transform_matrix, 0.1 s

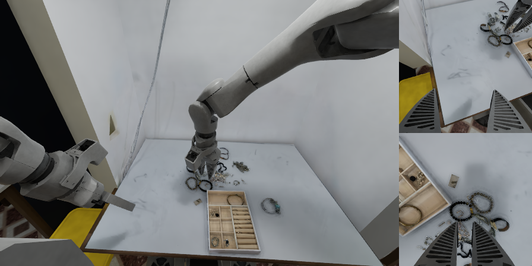R 251 -9 63, 19 -5 -98, 56 83 6, 31. L 62 274 145, 38 -14 -91, -35 -94 0, 119. Base. Camera -236 23 577, 85 0 -53, 1 -100 2
right matrix: -0.806 0.561 0.189 0.251 0.563 0.825 -0.051 -0.009 -0.185 0.065 -0.981 0.063; gripper: 0.031
left matrix: 0.853 -0.354 0.383 0.062 -0.324 -0.935 -0.143 0.274 0.409 -0.002 -0.912 0.145; gripper: 0.119
base: 0.000 0.000 0.000

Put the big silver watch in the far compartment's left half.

right matrix: -0.849 0.485 0.208 0.273 0.487 0.872 -0.049 -0.006 -0.205 0.060 -0.977 0.063
left matrix: 0.854 -0.354 0.382 0.062 -0.324 -0.935 -0.143 0.274 0.408 -0.001 -0.913 0.145
